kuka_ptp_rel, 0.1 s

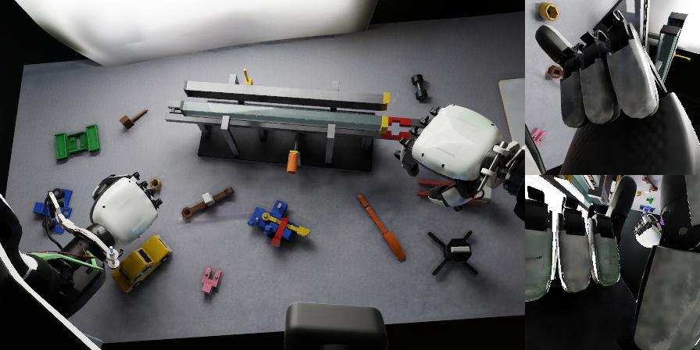R joints -26 -29 41 -63 17 0, 343 -138 168, -45 54 -71, -73 -69 -5, 29, tips 48 100 69, 50 47 74, 23 76 8, 36 74 -7, 49 74 -22. L joints 101 -42 45 -15 -80 105, 299 378 78, 12 15 -98, 74 -67 -1, 20, tips 27 -102 63, 26 -56 65, 13 -81 3, 28 -79 -10, 44 -78 -23. Camera 142 22 852, 28 12 -95, 7 -99 -11

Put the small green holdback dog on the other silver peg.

R: GRIP(35.2)
L: PTP_REL {A1 0.64, A2 -1.11, A3 1.27, A4 0.96, A5 -0.99, A6 0.38}
L: GRIP(25.3)
